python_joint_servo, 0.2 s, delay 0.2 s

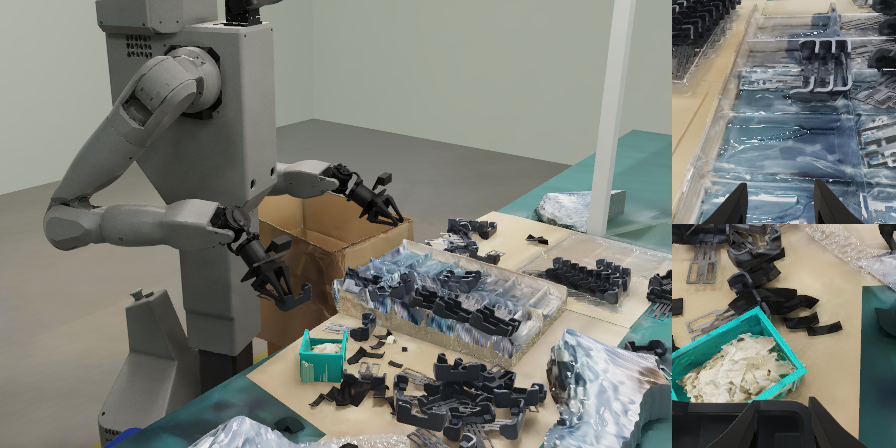R joints 42 -11 -5 138 -31 -41 -33, 336 -325 180, 73 -27 -63, -34 -94 0, 26. L joints -30 11 1 -128 3 34 7, 442 218 189, 88 -16 -45, -21 -97 -6, 35. Camera 957 -1721 909, -32 88 -34, 94 34 0
right.servo_j([0.727, -0.189, -0.093, 2.403, -0.546, -0.711, -0.570])
right.gripper.move(0.026)
left.servo_j([-0.517, 0.200, 0.011, -2.237, 0.053, 0.593, 0.125])
left.gripper.move(0.035)

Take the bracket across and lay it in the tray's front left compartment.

right.servo_j([0.661, -0.283, 0.034, 2.391, -0.503, -0.716, -0.535])
right.gripper.move(0.000)
left.servo_j([-0.497, 0.247, -0.008, -2.253, 0.048, 0.637, 0.168])
left.gripper.move(0.036)
